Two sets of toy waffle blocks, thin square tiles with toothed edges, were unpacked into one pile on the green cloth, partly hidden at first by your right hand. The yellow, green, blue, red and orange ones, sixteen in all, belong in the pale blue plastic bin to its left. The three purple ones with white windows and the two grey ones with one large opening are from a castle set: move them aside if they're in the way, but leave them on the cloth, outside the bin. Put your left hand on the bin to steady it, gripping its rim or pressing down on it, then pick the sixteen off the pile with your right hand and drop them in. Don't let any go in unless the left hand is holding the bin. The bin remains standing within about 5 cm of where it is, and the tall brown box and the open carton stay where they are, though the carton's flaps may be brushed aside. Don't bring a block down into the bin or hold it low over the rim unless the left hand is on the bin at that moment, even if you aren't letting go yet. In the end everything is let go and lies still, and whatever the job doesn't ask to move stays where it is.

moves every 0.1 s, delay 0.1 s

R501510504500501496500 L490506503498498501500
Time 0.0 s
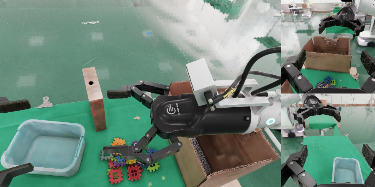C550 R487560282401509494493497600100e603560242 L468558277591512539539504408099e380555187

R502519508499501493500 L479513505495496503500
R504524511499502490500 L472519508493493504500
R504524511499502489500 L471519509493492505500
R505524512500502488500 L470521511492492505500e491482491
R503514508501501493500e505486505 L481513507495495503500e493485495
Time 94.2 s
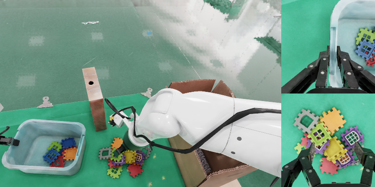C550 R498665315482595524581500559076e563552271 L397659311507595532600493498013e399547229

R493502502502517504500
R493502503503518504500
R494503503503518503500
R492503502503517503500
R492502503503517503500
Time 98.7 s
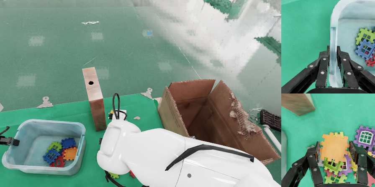C550 R489664322492590542600508501057e545570262 L397659311507595532600493498013e399547229

R494488499
R497495500
hold
hold
hold
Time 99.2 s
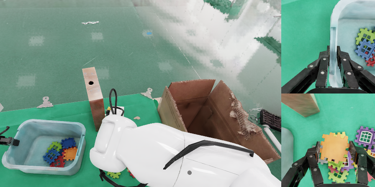C550 R487661321492590542600508501057e543567264 L397659311507595532600493498013e399547229

R491491499500498501490
R482484497501495503490
R468472494501489504490
R463467491499486503490
R460464492498485504490
R458464489497483505490e500467518
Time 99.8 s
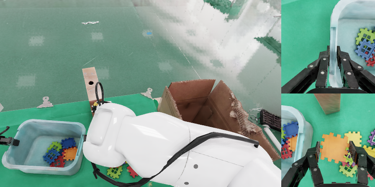C550 R472648317479590538597514520056e543562267 L397659311507595532600493498013e399547229

R462471490498483506490e507470516
R469477495500485507490
R481487495500490505490
R477491494501490506490
R468493493502487508490e510497502
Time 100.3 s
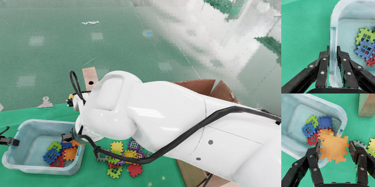C550 R455638312461588529586523544056e545554271 L397659311507595532600493498013e399547229

R477497493501491506490e508496502
R479505497503492507490
R472511498506490509490
R482513495504493506490
R484517497506495506490
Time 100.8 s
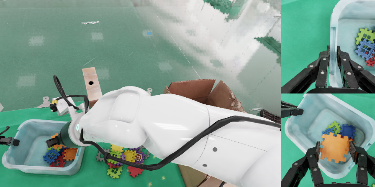C550 R442639308446580526575531559056e549558269 L397659311507595532600493498013e399547229

R478521502510494508490
R480530497506493507490
R485528499503493504490
R488521502501495503490
R487515498500496503490
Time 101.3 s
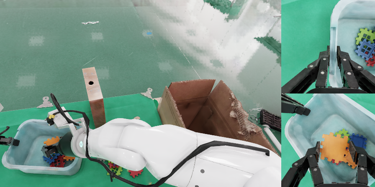C550 R433650309435571527563531571056e551568263 L397659311507595532600493498013e399547229

R492509498
R494508499
R494509500500499500490e494498502
R494509498500498501490e494497502
R495506501
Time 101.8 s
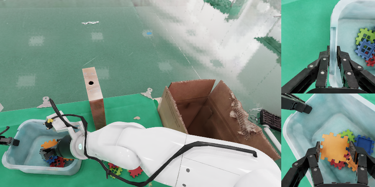C550 R430654308433570525561532573056e548569263 L397659311507595532600493498013e399547229

R495505502
R495506500
R495506499
R498505499500499500527
R498503499500499500527
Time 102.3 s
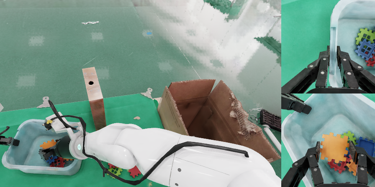C550 R428657309432569524559532574061e546569263 L397659311507595532600493498013e399547229

R499502500500500500521
R499500500501500500505
hold
hold
hold
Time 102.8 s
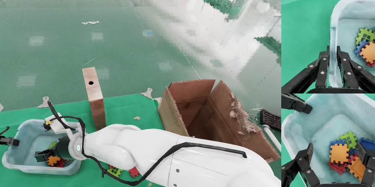C550 R427657309432569525559532574082e547568263 L397659311507595532600493498013e399547229

hold
R509493497500499498500
R517484494500497496500
R532474496501495492500
R544469496500494489500
R545476499500494489483
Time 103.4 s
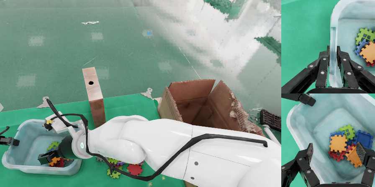C550 R438649304438576519557527577082e552561267 L397659311507595532600493498013e399547229

R540484502501494490483
R538489499500495490488
R525491500500497493500
R525496503500496493500
R533500501500494491500
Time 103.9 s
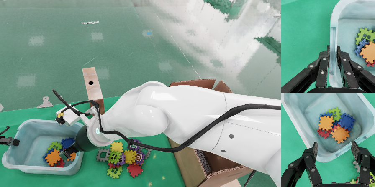C550 R453644303448584513552519583065e558549273 L397659311507595532600493498013e399547229

R540500505500496490500
R527500504500497493500
R526504504499497493500
R532508503499495491500
R536509504500495490500
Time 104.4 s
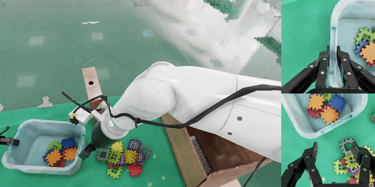C550 R470647304461592509547512587065e558543274 L397659311507595532600493498013e399547229

R523505503500497493500
R523507503500496493500
R529511503499494492500
R535513504499495490500
R523508503500497493500
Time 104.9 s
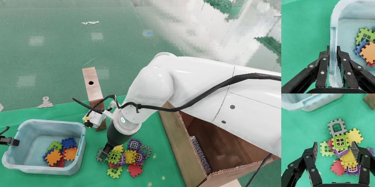C550 R486652305474596505541506591065e557541275 L397659311507595532600493498013e399547229

R521508501500496494500
R529512503500495493500
R535515503500496491500
R524510501499498494500
R522510501499497495500
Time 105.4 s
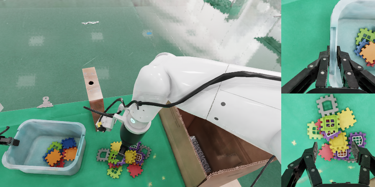C550 R498658306485599503535502594065e556541275 L397659311507595532600493498013e399547229

R524510501500497495500
R525511499500498494500
R522509501500498495500
R518507502500498496500
R514506501
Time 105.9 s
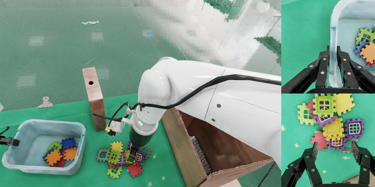C550 R508662307492600503530500595065e556542275 L397659311507595532600493498013e399547229

R512505501
R511504501
R509503501
R509503501
R509503501
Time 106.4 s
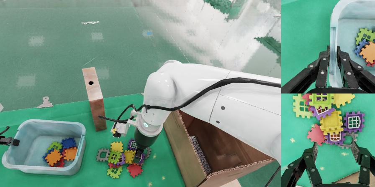C550 R512664306493600502530500595065e558543275 L397659311507595532600493498013e399547229

R509503501
R505502501
R503501501
R501500501
R502500501
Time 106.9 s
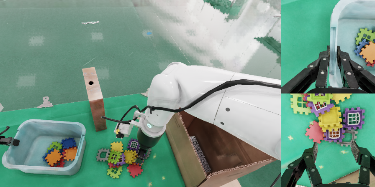C550 R514665306493600502530500595065e560544274 L397659311507595532600493498013e399547229

R502500501
R502500502
R501501501
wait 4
R489500501501503502517
R479501502501506504517
R468502502502509507512
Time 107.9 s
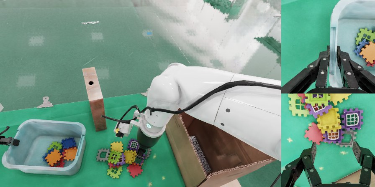C550 R511665307491600504535499594080e560544274 L397659311507595532600493498013e399547229

R462503503503513508500
R475502501502508505500
R476502501502508506500
R469503503503512508500
R478503500502507506500
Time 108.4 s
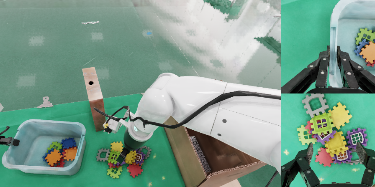C550 R497666309482598511552501585082e559547273 L397659311507595532600493498013e399547229

R482502500502505504500
R480501503502508505500
R478501501502506505500
R482501500501505504500
R488501500501503502500
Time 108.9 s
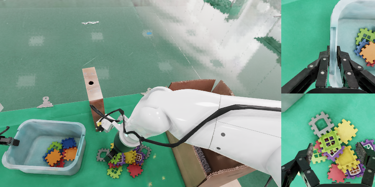C550 R487667310475595517564503577082e558551272 L397659311507595532600493498013e399547229

R490500500
R489500499500501501500
R490500500
R491500501500501502500
R490499501e498505498
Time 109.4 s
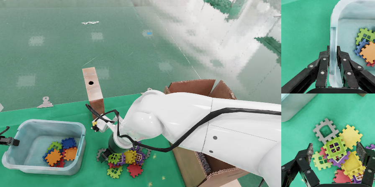C550 R483667311474595518566504575082e556552272 L397659311507595532600493498013e399547229

R492500500501501501500
R494500499
R497500498
hold
hold
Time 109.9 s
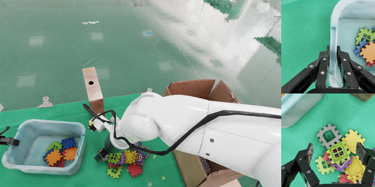C550 R480667311473594519566504575082e555554271 L397659311507595532600493498013e399547229

hold
R499503500500497500483
R497506500500494501483
R494509499500490502488
R494510499501487502500
R495511500501486502500
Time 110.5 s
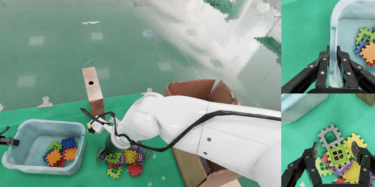C550 R479670311470594517556503583066e555555271 L397659311507595532600493498013e399547229

R495511499501484502500
R494511499501484502500
R492510498501484502500
R492510499500486502500
R491510499500487502500
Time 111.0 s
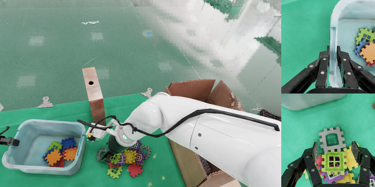C550 R477676310463593508524501597065e552558269 L397659311507595532600493498013e399547229

R491511497500491502500
R491511496499495502500
R492510498
R492509499
R493506498
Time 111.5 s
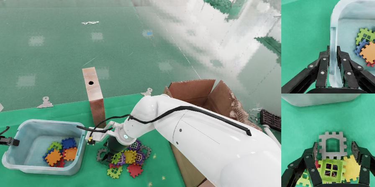C550 R475681310461592505514501599065e545561268 L397659311507595532600493498013e399547229

R495504498
R496501500500500500476
R497500500500500500476
R498499500500500501484
R499499501500500501492
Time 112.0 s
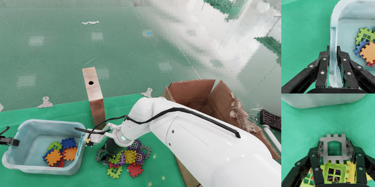C550 R474683309461592504514501599050e541562267 L397659311507595532600493498013e399547229

R500499501500500500492
R499500501500500500492
R501493500
R504488500
R509477502
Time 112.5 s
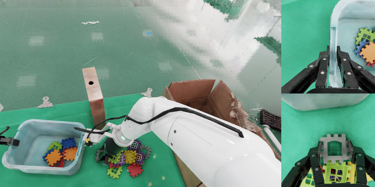C550 R473680309460592504514502599050e545560268 L397659311507595532600493498013e399547229

R512470502
R510470504
R508475504
R504486502
R503495503
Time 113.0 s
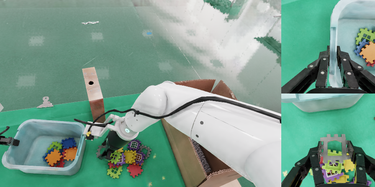C550 R476667309460592504514501599050e553555271 L397659311507595532600493498013e399547229

R503501501
R503501501
R502500500
R502500500
hold
hold
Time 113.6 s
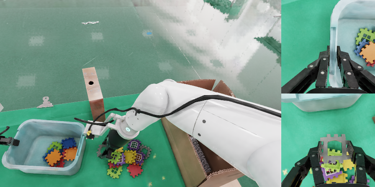C550 R476668309461592504513501599050e555554271 L397659311507595532600493498013e399547229

hold
R497500491501500502490
R494499481502500504490
R493503470503500506490
R493505467503500507490
R494506468503499507490
R494512473503499507490
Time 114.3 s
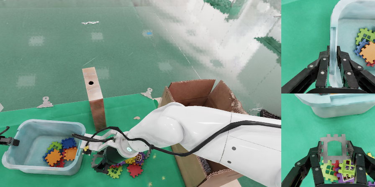C550 R472668296451587509514498599050e568559266 L397659311507595532600493498013e399547229

R494517475503499507490
R495519476502500506490
R496514482501500505490
R497512487501500503490
R497510491501501502490
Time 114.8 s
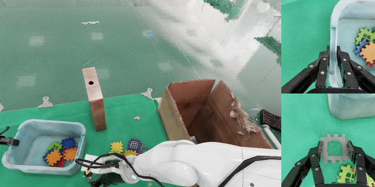C550 R470675287444582512514495599050e575568259 L397659311507595532600493498013e399547229

R496509491
R496507493500500502490
R495506495
R497504496
R498504497
